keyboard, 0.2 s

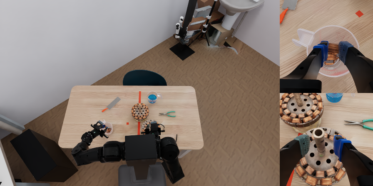R 59 1199 387, -6 58 82, 100 0 7, 39. L -297 1263 397, 45 64 62, 81 0 -58, 18. Camera 1370, -2 88 48, 100 2 0

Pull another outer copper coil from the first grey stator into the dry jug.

R> q5 L> z13
